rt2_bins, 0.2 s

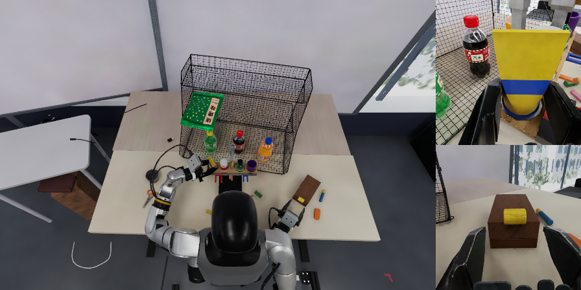R 191 -283 55, 79 -61 -1, -61 -79 0, 54. L 330 65 153, 46 -87 -19, -88 -47 1, 35. Camera -150 38 1027, 55 1 -83, 0 -100 -1

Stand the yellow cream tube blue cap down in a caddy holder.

0 128 128 128 128 128 128 84 128 128 128 128 128 128 255
